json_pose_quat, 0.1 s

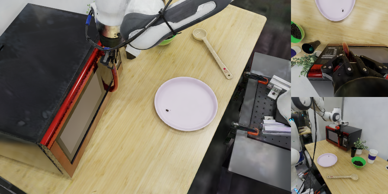R 653 189 233, 10 0 -100, -4 100 0, 23. Camera 339 714 972, 19 -50 -84, -94 -35 0
{"arm": {"position": [0.653, 0.189, 0.233], "rotation": [0.050, -0.019, 0.999, -0.001], "gripper": 0.023}}

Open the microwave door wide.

{"arm": {"position": [0.646, 0.191, 0.233], "rotation": [0.049, -0.009, 0.999, -0.002], "gripper": 0.000}}
